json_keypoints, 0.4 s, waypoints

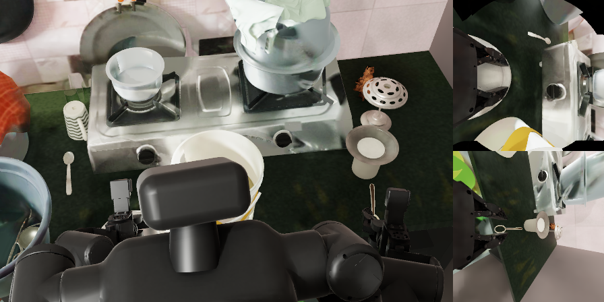R 305 -481 99, 78 -23 -59, -28 -96 0, 39. L 445 139 22, 70 -4 -71, -5 -100 0, 61. Camera -350 14 1227, 63 -10 -77, -16 -99 0
{"right": {"points": [212.2, -453.0, 169.5, 313.8, -452.3, 99.1, 297.0, -509.1, 99.2]}, "left": {"points": [360.5, 144.0, 107.2, 442.6, 99.0, 21.9, 446.8, 179.8, 21.7]}}

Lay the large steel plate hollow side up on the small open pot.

{"right": {"points": [212.5, -453.1, 169.5, 314.1, -452.3, 99.1, 297.3, -509.3, 99.3]}, "left": {"points": [304.1, 152.6, 145.5, 399.1, 114.9, 75.9, 396.1, 173.5, 65.5]}}
